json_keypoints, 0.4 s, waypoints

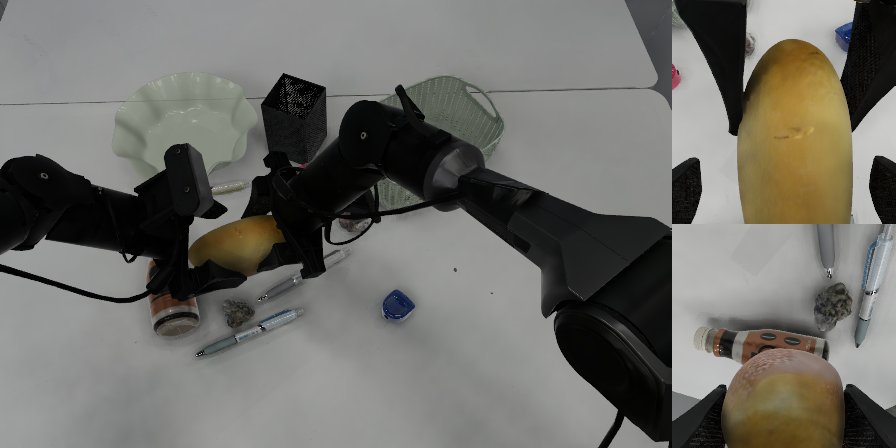R 329 74 140, -4 59 -81, -92 -33 -20, 54. L 319 117 147, 22 -60 -76, -94 -33 -2, 85. Camera 22 -14 695, 51 0 -86, 1 -100 0
{"right": {"points": [333.4, 3.2, 236.3, 363.0, 86.3, 147.0, 294.7, 62.0, 132.4]}, "left": {"points": [292.2, 189.2, 238.7, 269.4, 99.5, 145.9, 369.0, 134.1, 147.9]}}

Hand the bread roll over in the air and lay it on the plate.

{"right": {"points": [333.3, 3.3, 236.3, 357.1, 84.4, 145.8, 300.2, 64.2, 133.6]}, "left": {"points": [289.6, 189.8, 234.9, 266.1, 100.6, 142.1, 364.8, 134.6, 143.2]}}
